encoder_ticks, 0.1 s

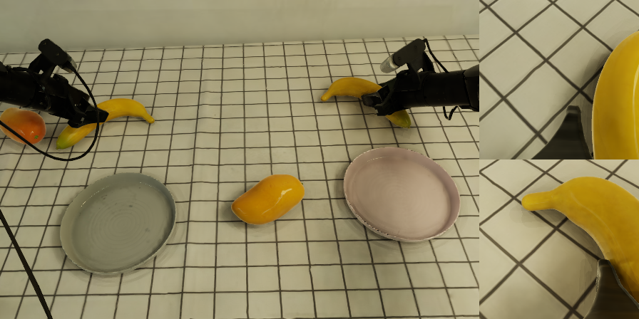R joints -5 146 -114 68 39 -91, 622 -218 23, 60 51 -62, 65 -76 -1, 35. L joints 14 143 -125 -44 61 80, 583 338 48, 46 -48 -74, -72 -69 1, 63. Camera 23 31 579, 62 3 -78, 0 -100 -4
1985,3710,749,2823,2497,1018,35,2206,3680,628,1549,2739,2960,63

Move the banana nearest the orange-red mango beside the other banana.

1988,3715,745,2823,2499,1016,56,2207,3701,645,1536,2712,2991,64
